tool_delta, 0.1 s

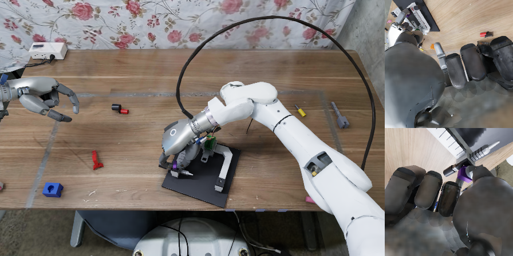R -53 777 367, -6 99 -15, 98 3 -20, 7, tips -45 -146 234, -45 -161 234, -18 -133 140, 0 -134 138, 15 -145 126. L -325 612 441, 58 72 -36, 14 35 93, 27, tips -61 146 218, -62 181 219, -27 150 121, -12 153 121, 8 162 108. Camera 866, 0 84 55, 100 0 0

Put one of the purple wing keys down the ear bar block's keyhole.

R501501500496499482493t500500500l500500500 L500500500500500500502t500500500i500500500m500500500r500500500
